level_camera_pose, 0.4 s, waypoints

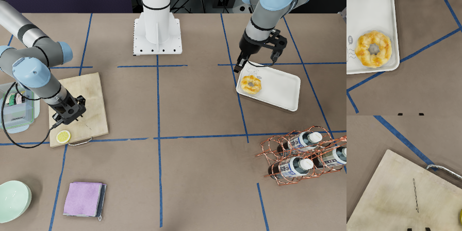R -373 748 324, 0 100 0, -69 0 -72, 20. L 286 605 488, 1 100 0, -45 0 -89, 24. Camera 810, 4 91 41, 100 -4 0
R407687331500600500431500428020 L572651372501600500455500411024

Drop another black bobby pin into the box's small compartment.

R413694324500600500439500421020
